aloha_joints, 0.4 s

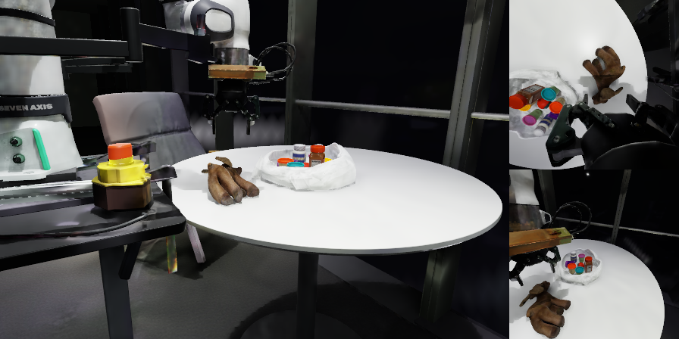R joints -3 11 12 -148 -6 158 -57, 426 79 154, -3 0 -100, -94 33 3, 84. Camera 95 -754 296, 42 87 -26, 90 -43 0
[-0.058, 0.187, 0.217, -2.591, -0.102, 2.764, -0.992, 1.00]

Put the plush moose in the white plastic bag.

[-0.052, 0.142, 0.228, -2.658, -0.100, 2.818, -0.988, 1.00]
